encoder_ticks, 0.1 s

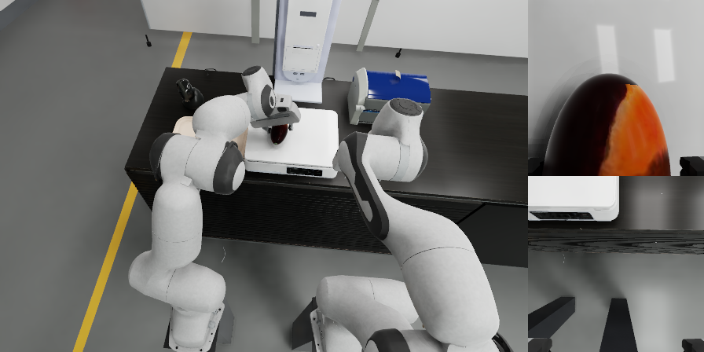R joints 1 -43 -1 -146 1 104 44, 331 -243 310, 1 2 -100, 2 -100 -2, 78. L joints -12 26 -4 -97 -27 124 51, 637 9 141, -5 -40 -91, -10 -91 41, 78. Camera -169 25 1041, 54 3 -84, 9 -100 3
2058,1564,2036,391,2056,3229,2550,78,1910,2348,2007,939,1742,3461,2632,78

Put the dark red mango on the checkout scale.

2058,1564,2036,391,2056,3229,2550,78,1923,2299,2022,947,1747,3398,2632,78
